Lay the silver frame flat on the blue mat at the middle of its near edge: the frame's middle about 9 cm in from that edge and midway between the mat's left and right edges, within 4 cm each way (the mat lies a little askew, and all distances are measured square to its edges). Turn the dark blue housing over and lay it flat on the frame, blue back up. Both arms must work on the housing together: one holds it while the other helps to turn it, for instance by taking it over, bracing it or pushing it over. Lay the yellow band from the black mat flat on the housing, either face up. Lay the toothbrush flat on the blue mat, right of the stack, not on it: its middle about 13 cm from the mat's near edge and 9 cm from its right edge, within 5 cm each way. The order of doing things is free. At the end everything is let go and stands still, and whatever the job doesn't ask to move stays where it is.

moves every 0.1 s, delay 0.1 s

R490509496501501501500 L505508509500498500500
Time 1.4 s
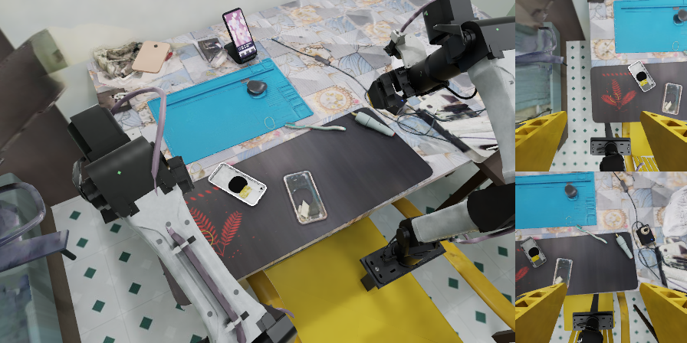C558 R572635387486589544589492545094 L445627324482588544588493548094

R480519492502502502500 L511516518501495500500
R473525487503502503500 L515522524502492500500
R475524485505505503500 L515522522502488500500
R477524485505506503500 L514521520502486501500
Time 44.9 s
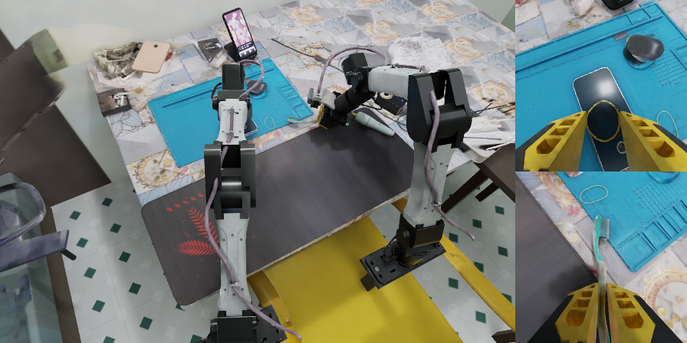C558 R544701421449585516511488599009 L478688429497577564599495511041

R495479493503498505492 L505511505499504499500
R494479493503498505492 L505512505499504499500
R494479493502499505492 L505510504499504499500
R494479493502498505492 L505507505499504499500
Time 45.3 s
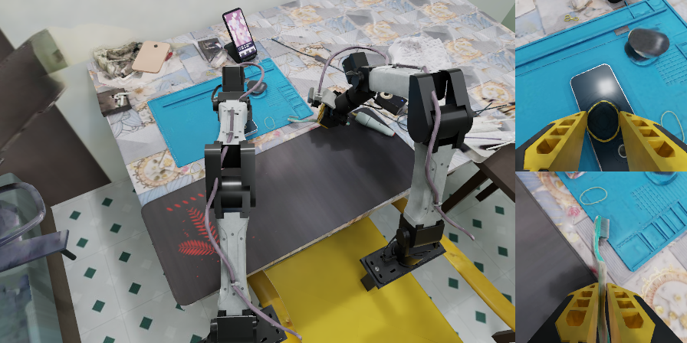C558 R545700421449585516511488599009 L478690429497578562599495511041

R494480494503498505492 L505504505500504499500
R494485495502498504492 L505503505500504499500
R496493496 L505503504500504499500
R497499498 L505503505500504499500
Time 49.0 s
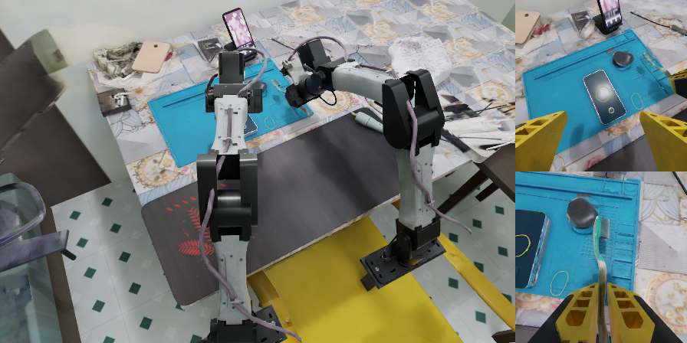C558 R523693440473583548581493558009 L480663414500572569600494507093

R486503523501522501492 L487462460503497500500
R484504525502525501492 L487471471503497500500
R482505527502527501492 L490483481502497500500
R483508527502528501492 L492493488
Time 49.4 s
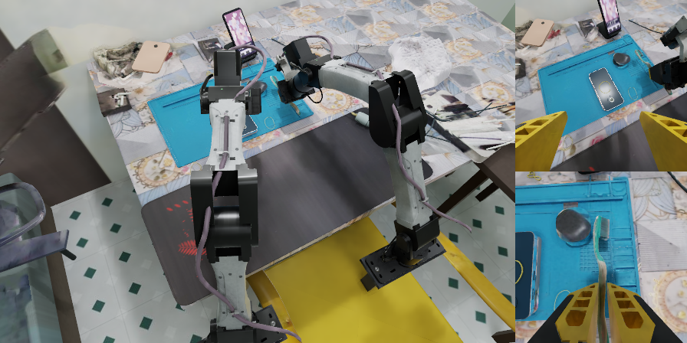C558 R518694445483585551591494541009 L478654406499570571600494508093

R484509525503528502492 L493497489
R489510521503524502492 L493496490
R493510518503520501492 L493496490
R496511514503514500492 L493493492
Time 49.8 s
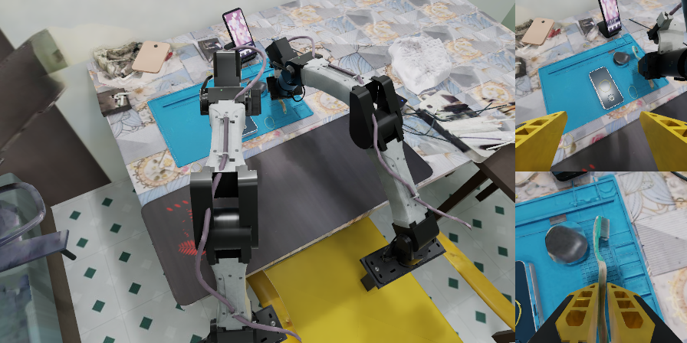C558 R514698449494586551597494522009 L478656405498572570599494508093

R497512511503510499492 L494491495
R497513508502507499492 L497493497
R497510507502505499492 L499498499
R496509507503504499492 L500502500
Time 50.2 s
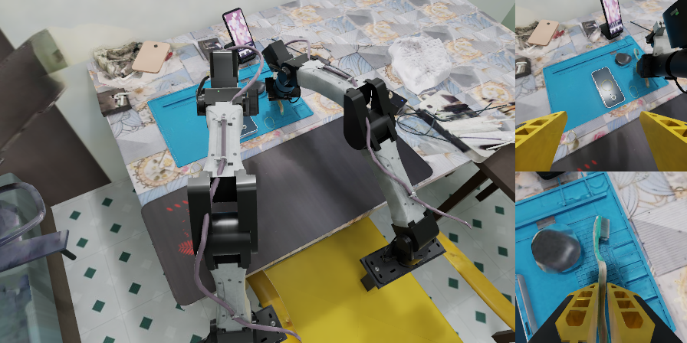C558 R515701450497586551599494516009 L476653403498570571599494509093

R496509507503503498492 L500503500
R496511507502503498492 L500503500
R496513507502503498492 L500502500
R496511506502503498492
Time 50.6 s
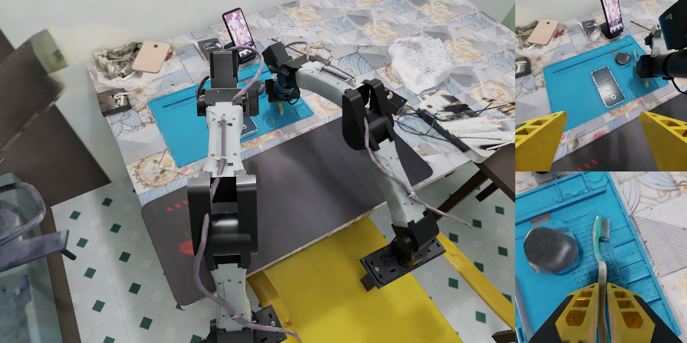C558 R515703450498586550599494516009 L477653403498570571599494509093

R496507506503503499492
R496505506503503499492
R496505506503503499492
R496505506503503499492
R496505506503503499492
